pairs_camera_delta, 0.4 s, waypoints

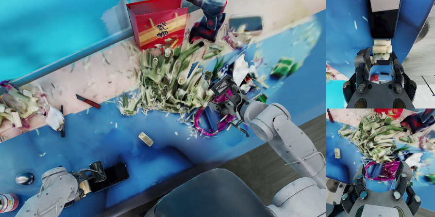R 202 -47 1140, -48 -36 80, 74 -65 15, 90. L -311 291 1181, 0 23 97, 39 90 -21, 51. Camera 1276, 0 -23 -97

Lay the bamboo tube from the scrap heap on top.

R: position x=+0 y=+0 z=+0 rotation rx=+0.0 ry=+0.0 rz=+0.1 grip=+1 | L: position x=+0 y=-9 z=-31 rotation rx=+0.6 ry=+0.0 rz=-0.2 grip=+1
